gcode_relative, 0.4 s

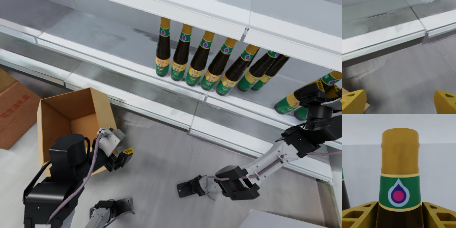R 232 -627 594, 81 -49 33, -52 -85 0, 41. L 223 82 393, 49 -65 -58, -80 -60 1, 65. Camera 65 -6 905, 43 -20 -88, -23 -97 11

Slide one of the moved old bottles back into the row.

T1 G91 G1 X5.1 Y41.5 Z20.0 A-1.6 B-1.0 C-0.2 S0.0
T2 G91 G1 X0.0 Y0.0 Z0.0 A0.0 B0.0 C0.0 S66.1
